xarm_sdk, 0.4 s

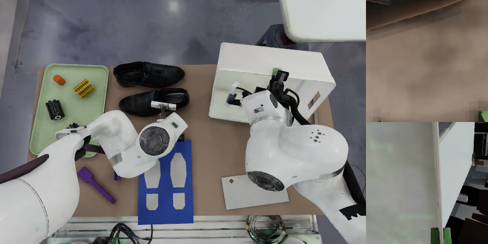R 582 -270 268, 86 -33 -40, 42 -3 91, 4. L 446 64 4, 18 0 -98, 0 -100 0, 82. Camera 305 3 847, 23 -1 -97, -2 -100 0
right.set_servo_cartesian([581.6, -269.6, 267.6, 113.8, 6.3, 72.0])
right.set_gripper_position(46)
left.set_servo_cartesian([445.5, 64.3, 4.4, -179.9, -10.1, 0.0])
left.set_gripper_position(847)

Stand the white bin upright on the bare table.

right.set_servo_cartesian([580.2, -265.4, 274.1, 128.2, 9.9, 76.5])
right.set_gripper_position(0)
left.set_servo_cartesian([422.7, 64.2, 5.0, -180.1, -10.0, 0.1])
